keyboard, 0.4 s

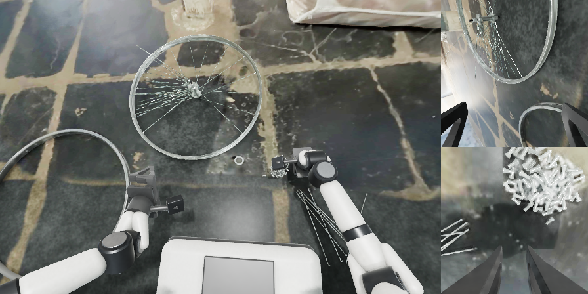R 231 870 229, 0 100 -2, -5 2 100, 23. L -243 663 144, 2 63 78, -4 78 -63, 89. Camera 941, -6 94 35, 100 7 0

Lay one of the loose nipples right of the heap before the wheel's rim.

R> d2 f21 w17 e8 L> a4 f1 s2
